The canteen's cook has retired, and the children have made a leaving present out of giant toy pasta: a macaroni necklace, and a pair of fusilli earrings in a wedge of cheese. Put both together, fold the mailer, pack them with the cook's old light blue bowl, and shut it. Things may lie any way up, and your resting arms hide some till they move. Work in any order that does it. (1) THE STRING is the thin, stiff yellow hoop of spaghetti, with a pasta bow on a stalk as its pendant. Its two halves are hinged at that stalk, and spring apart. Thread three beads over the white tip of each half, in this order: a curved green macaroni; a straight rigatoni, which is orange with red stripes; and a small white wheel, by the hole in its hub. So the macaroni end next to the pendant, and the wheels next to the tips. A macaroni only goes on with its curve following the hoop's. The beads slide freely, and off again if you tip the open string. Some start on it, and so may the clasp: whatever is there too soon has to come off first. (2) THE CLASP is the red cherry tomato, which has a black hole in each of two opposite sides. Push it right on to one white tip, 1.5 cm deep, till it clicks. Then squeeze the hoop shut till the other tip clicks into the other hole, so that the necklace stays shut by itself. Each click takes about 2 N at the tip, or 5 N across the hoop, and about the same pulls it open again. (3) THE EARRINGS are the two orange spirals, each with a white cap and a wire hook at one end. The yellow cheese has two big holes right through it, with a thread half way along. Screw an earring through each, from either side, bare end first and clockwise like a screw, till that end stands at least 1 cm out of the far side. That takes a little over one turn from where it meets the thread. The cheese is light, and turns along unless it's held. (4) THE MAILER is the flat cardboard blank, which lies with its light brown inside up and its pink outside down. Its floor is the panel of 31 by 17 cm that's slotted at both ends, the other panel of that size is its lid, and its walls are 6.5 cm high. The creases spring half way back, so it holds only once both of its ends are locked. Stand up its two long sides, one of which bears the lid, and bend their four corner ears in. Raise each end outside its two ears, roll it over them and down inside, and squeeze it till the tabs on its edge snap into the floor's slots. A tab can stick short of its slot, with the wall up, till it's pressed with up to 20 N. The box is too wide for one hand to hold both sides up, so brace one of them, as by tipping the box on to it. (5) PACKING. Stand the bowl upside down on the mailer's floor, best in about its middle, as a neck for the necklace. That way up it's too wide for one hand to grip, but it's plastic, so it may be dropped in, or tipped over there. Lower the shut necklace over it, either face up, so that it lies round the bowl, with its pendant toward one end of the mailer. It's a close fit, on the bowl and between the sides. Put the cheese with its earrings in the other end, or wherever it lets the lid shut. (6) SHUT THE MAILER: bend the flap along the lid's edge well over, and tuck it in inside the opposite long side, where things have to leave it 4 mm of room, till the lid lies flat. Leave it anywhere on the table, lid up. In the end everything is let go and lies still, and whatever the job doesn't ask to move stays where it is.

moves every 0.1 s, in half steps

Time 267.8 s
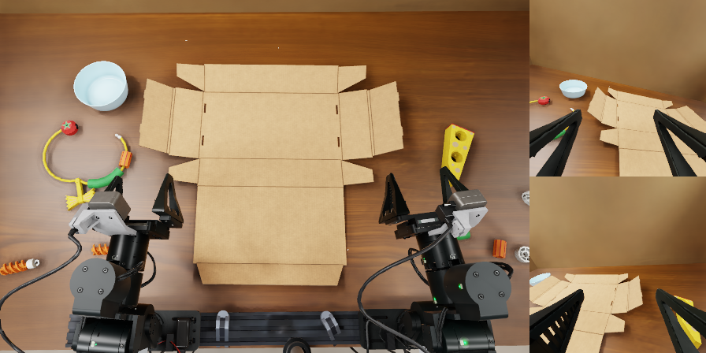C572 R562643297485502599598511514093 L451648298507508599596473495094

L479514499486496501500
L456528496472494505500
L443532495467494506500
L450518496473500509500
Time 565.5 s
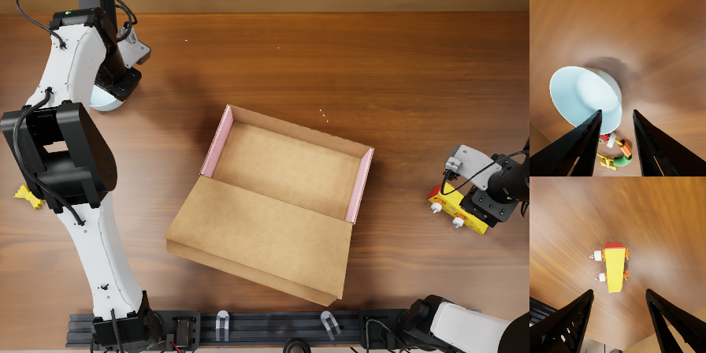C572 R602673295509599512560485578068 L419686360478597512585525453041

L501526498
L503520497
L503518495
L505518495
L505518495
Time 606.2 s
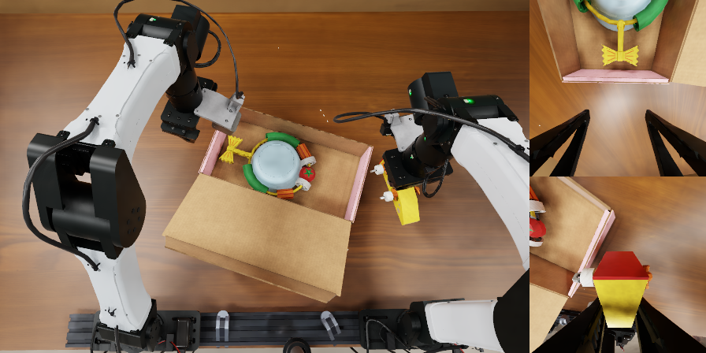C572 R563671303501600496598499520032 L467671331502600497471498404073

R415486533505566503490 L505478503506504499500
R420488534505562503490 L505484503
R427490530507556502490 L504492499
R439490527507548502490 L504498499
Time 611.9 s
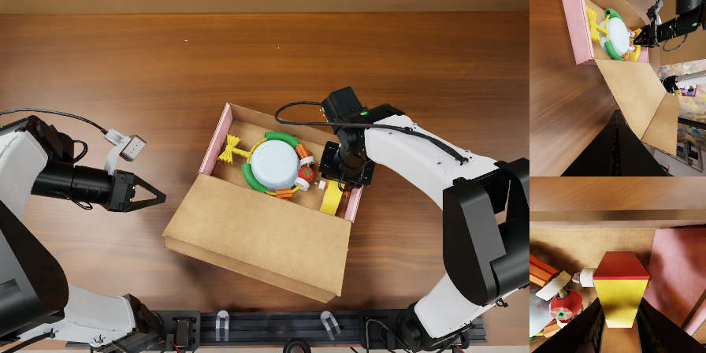C572 R540692310500600498595500468032 L456664292581559497556422471000

L499538486469484491500
L501532485473486492500
L499532486476488494500
L498534484476488494500
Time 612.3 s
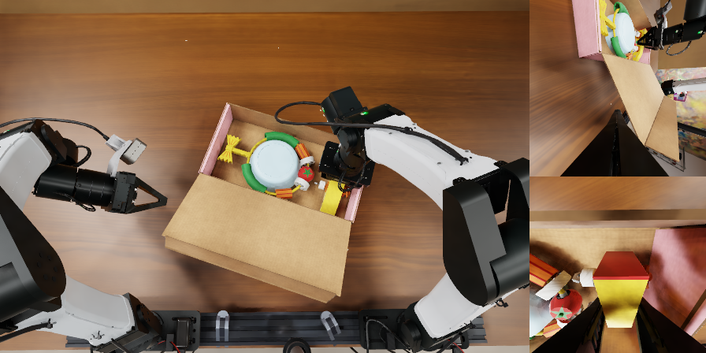C572 R540692310500600498595500468032 L456667292582557496555419480000

L498534482476488494500
L500534482476488494500
L500534482476488494500
L500530482478490493500
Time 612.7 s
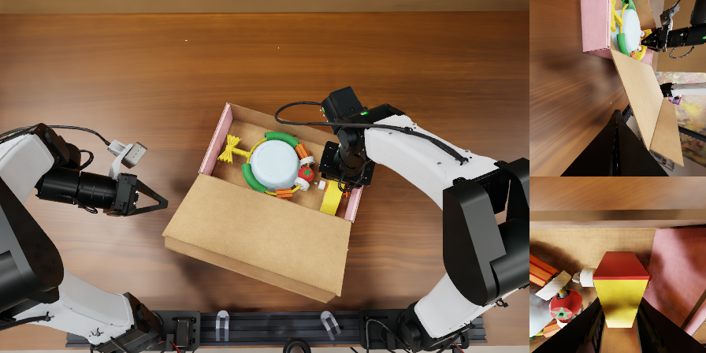C572 R540692310500600498595500468032 L455670291583556495555417489000

L500524484482492494500
L501520485486494495500
L501518485488494495500
L501516485488494495500
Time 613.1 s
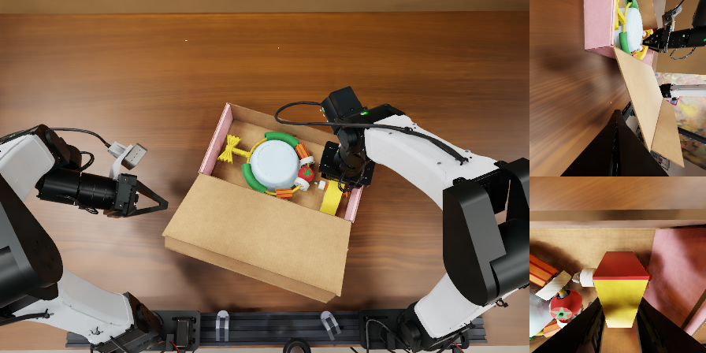C572 R540692310500600498595500468032 L455671290583555494555417492000

L501516485488494495500
L501512489491496496500
L501506496
hold
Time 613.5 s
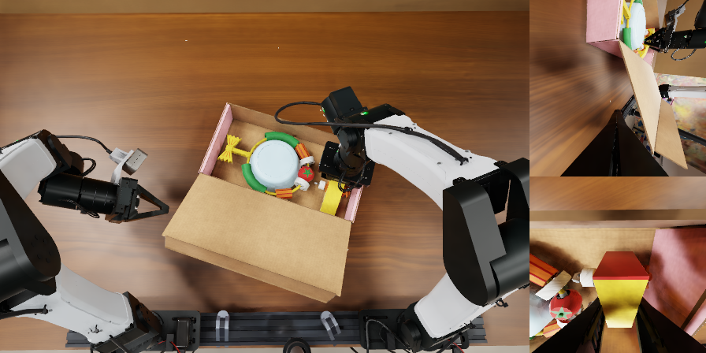C572 R540692310500600498595500468032 L455673289584554493554416497000

hold
hold
hold
R500500500500500500516 L515500494500506500500
R500500500500500500516 L529500491500512500500
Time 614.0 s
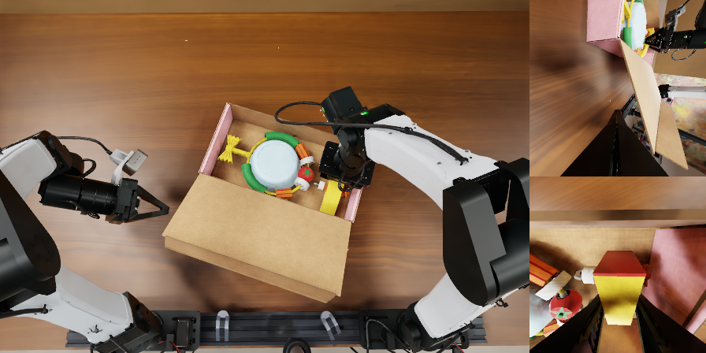C572 R540692310500600498595500468041 L456673288584553492553416497000

R500470500500500500510 L534500489500516500500
R500440500 L538498489502520500500
R496426509 L531496492502516500500
R491408531516490504500 L534496489504518499500
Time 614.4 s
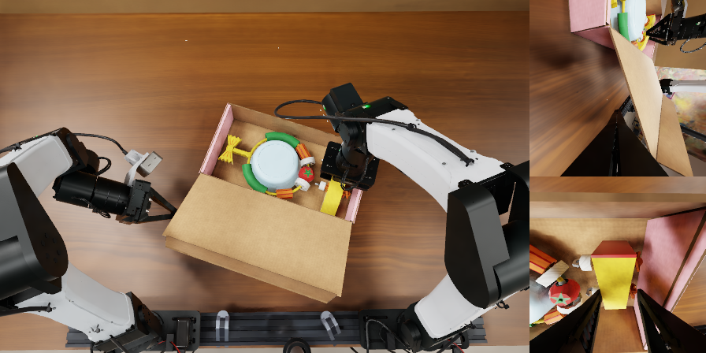C572 R541687308502600492595496468046 L461673287583553485553415493000

R490398542518480508500 L538496489504520499500
R490414552521466509500 L535470502504498501500
R489434556521456511500 L526444520504476501500
R494452553517454510479 L523422542504470501500
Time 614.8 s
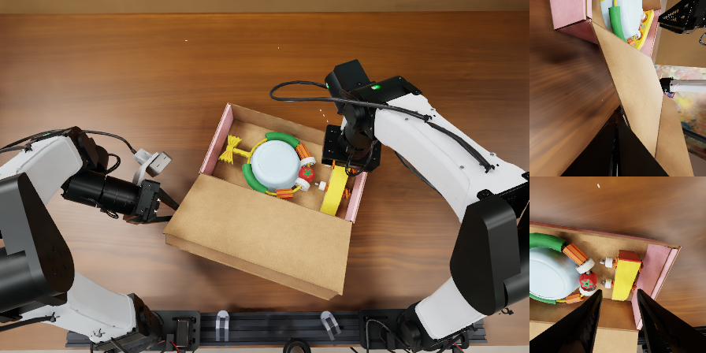C572 R539677315499600500599501484041 L465670287583555486554416494000

R495460548515454509479 L526414555503476497500
R497472538512462507490 L525430552501484496500
R496482536510462506491 L528432563505490497500
R497484538510460506492 L532432570505494497500
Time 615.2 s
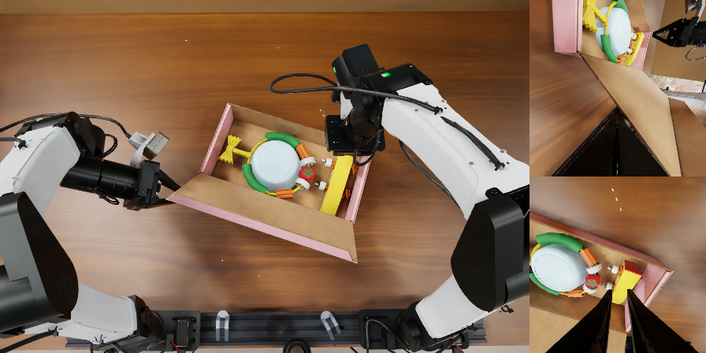C572 R539673320495600504600505504020 L467662294583555492555417498000

R496484536508466506500 L530438565507498496500
R497482538508464506492 L531450569503498495500
R495484540510462506492 L535464576501498494500
R495486536510466506500 L533470568501498494500
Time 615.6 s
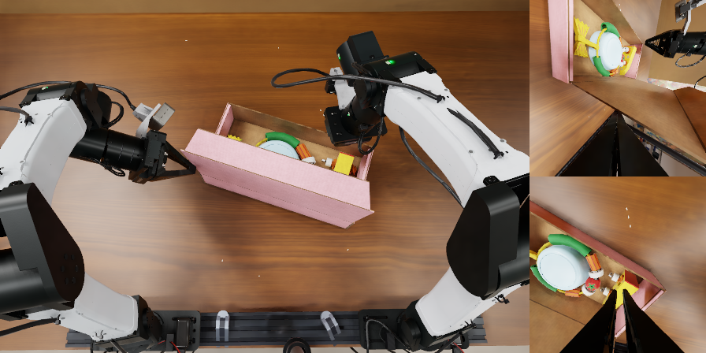C572 R538672325491599506598507520011 L470657304583555493555417497000

R495486536510464506500 L534480572501498496500
R495484540510462508500 L536488580
R496484536508466506500 L534490570505498495500
R495486538508462508490 L527498568503494495500
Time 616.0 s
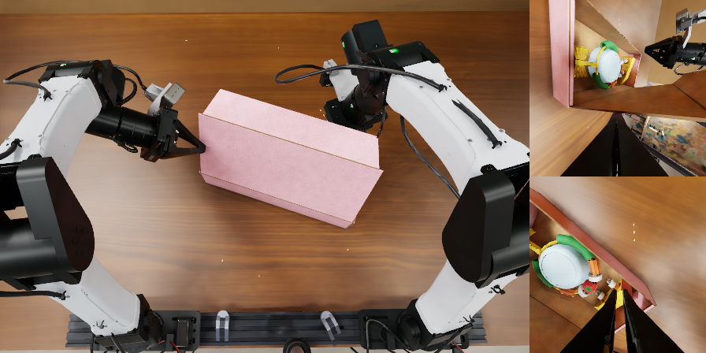C572 R538671330488599508593509537011 L474658314583555493555417498000

R494486543510458508490 L524502572503490495500
R493486545511454510500 L505476544507482496514
R494486543510454508500 L487444505508476498507
R492486535510462508500 L480432484510478500500
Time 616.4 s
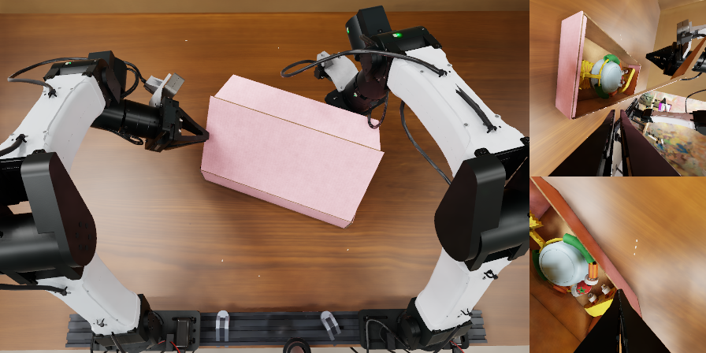C572 R537671336483598508583510555000 L475660321583555500555417501008

R493486537511460510500 L493410481524492504505
R494488541511456510500 L512404481533506508509
R494490534510466508500 L515428484527508510505
R494492534510462508500 L521432485534516512511
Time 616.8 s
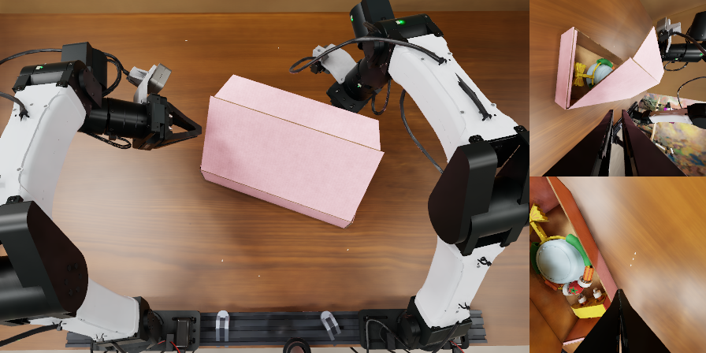C572 R536670341478597508569510572000 L473648319582557509558419494015

R493490539511458510500 L527430485541522517511
R494492549513452511500 L531426484550526519514
R494496549513450511500 L533424484557528521510
R491498548513448511500 L531432482557528521515
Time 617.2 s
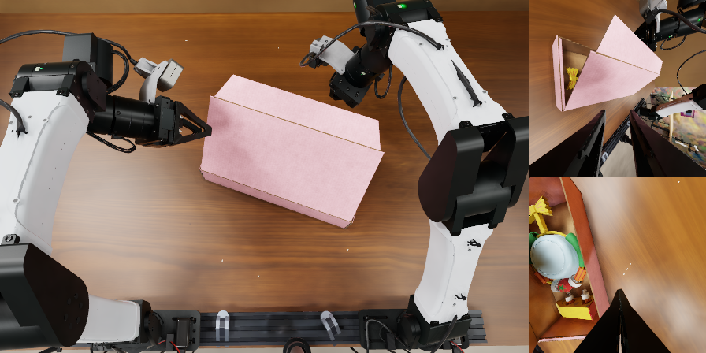C572 R535670348473596506551509586000 L477641315578562511562426474035

R489500548513446511500 L529440485557528521511
R492498533511460510500 L529450485557528521515
R495496520510476508500 L528456481555528523510
R498490509506488507500 L529466476553528522514
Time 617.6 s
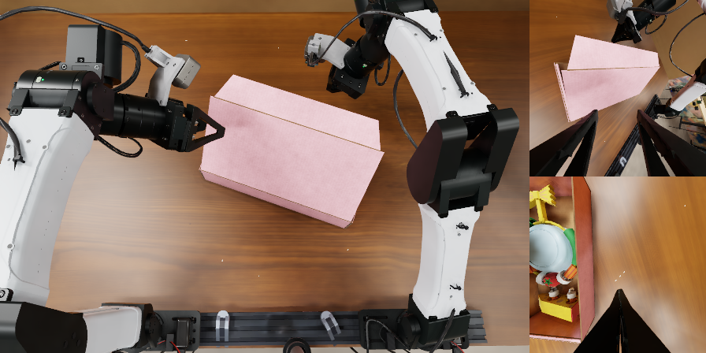C572 R535672352469595504533507594000 L482635313573565518564443448054

R498488507503496505500 L526474473549528523510
R498488507503498505500 L526482473549528523515
R499492506 L527482475549528523511
R501494504 L527486475551526523514
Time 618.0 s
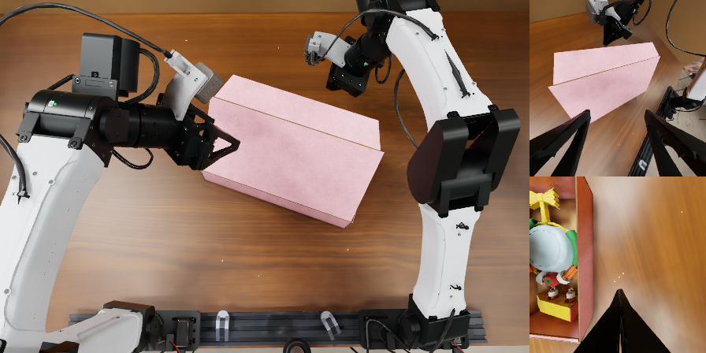C572 R534671353468595505531506595000 L486634310570568523561460432071

R501496504 L525488475551526523510
L524492473549526523510
L523494476549526523506
L523498476549526525506
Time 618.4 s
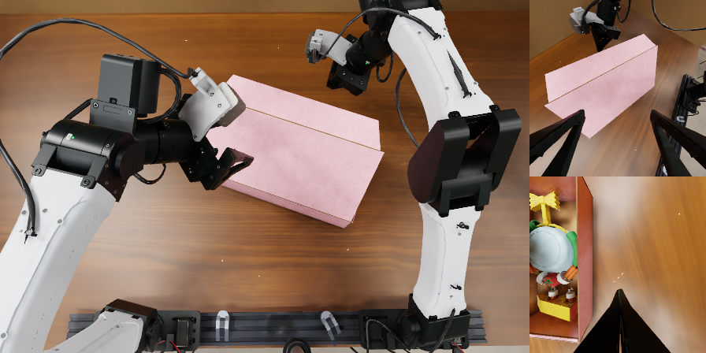C572 R534670353467594505532506595000 L491635307566568531553487416086

L523500476549524525500
L521504478549524523500
L519506479549524523500
L519510479549524523500
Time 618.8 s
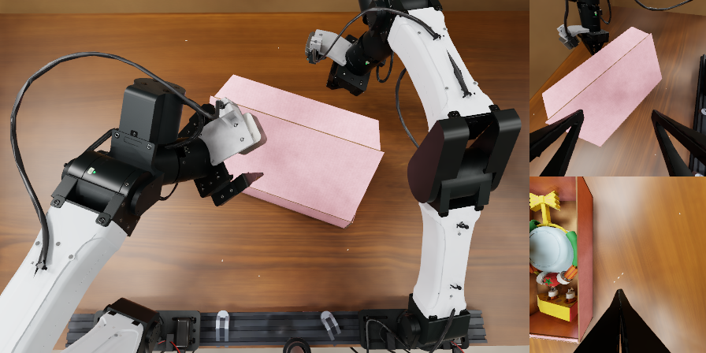C572 R534670353467594505532506595000 L496638304564567538541512410088

L521510478549524525500
L519514479549524525500
L520518481551524524500
L518522481551522523500
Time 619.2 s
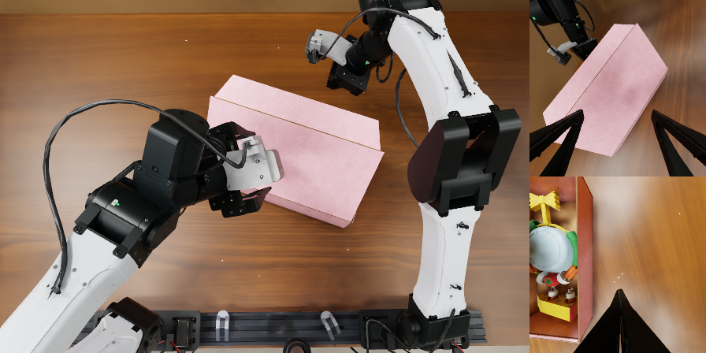C572 R534670353467594505532506595000 L501642300563563545527536411088

L518524481549522523500
L518528481549522523500
L520532483549522525500
L518540481549522525500
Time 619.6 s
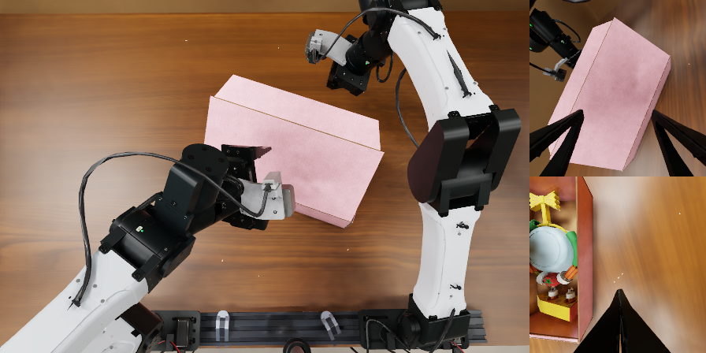C572 R534670353467594505532506595000 L505650297564558551511558420088

L518544481549522525500
L516552482547520523500
L515552484543518522500
L510550489534514521500
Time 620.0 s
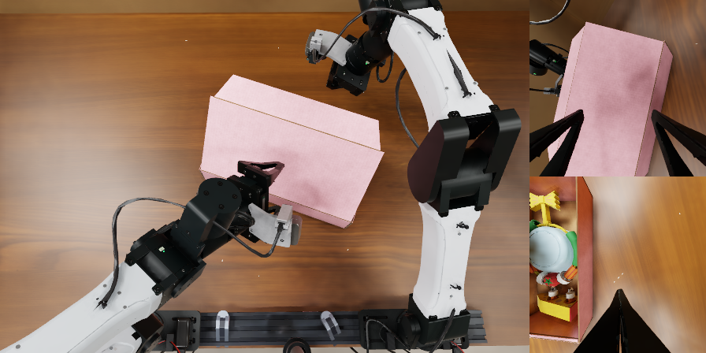C572 R534670353467594505532506595000 L509659295565551556498575434088

L506548492527510518500
L506538492522508515500
L506530492518508514500
L507522494517506510500
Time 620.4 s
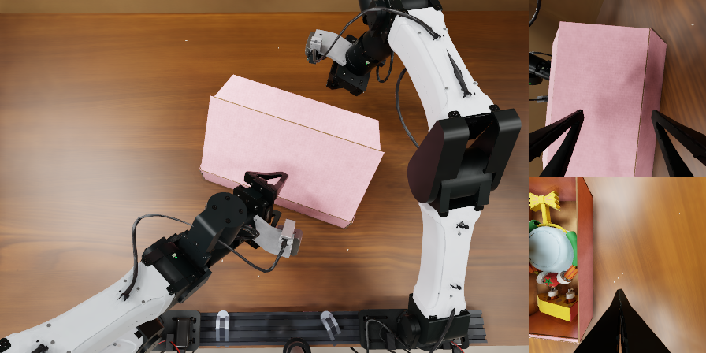C572 R534670353467594505532506595000 L509666294565550558490580441088

L507514496515506509500
L507514494512504507500
L507512494512504507500
L507512494512504505500
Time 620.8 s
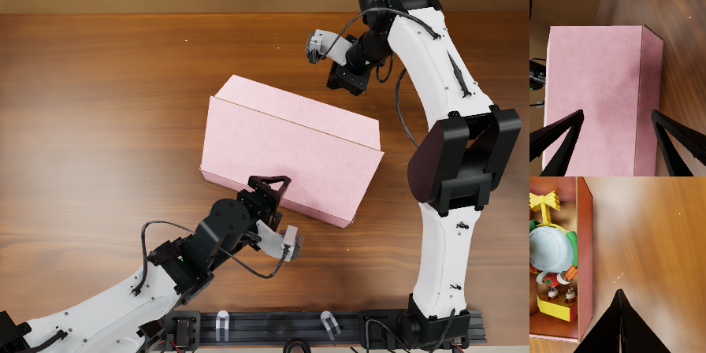C572 R534670353467594505532506595000 L510670293565548559487583446088

L505512495512504505500
L505508495510504506500
L503502495507502504500
L503494497505502503500
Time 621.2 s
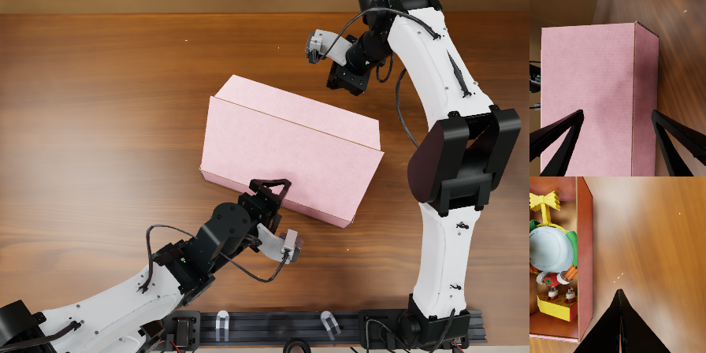C572 R534670353467594505532506595000 L510672293565548559484584449088

L504492499
L506492499
L506490499
L504492499
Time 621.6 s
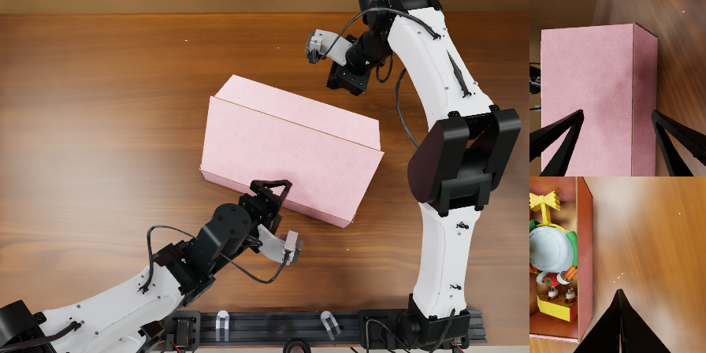C572 R534670353467594505532506595000 L511672292565548559483584449088

L502490501
L503490503
L505490503
L505488503
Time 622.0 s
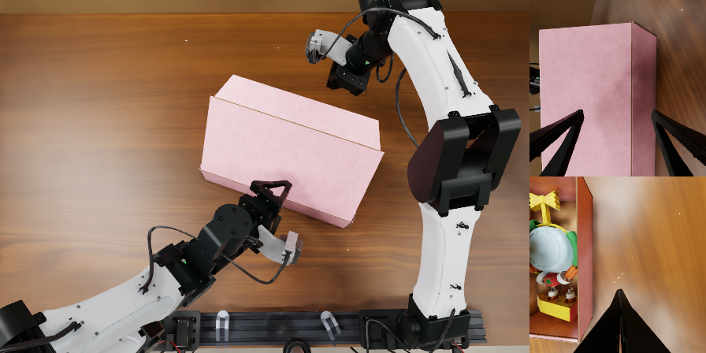C572 R534670353467594505532506595000 L510672292564549559482584449088

L505490503
L503490503
L503492503
L503494503
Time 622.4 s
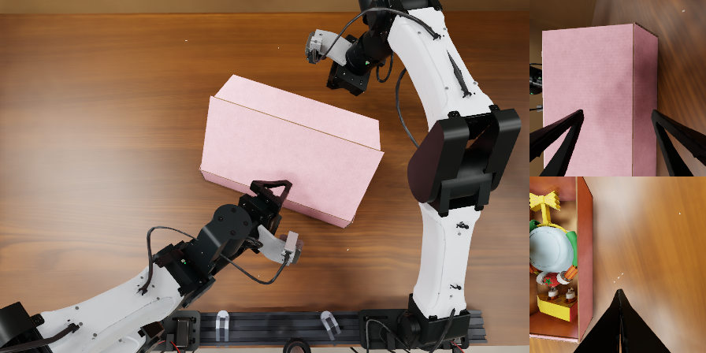C572 R534670353467594505532506595000 L511672292565548559483585450088

L503494503
L502496501
hold
hold
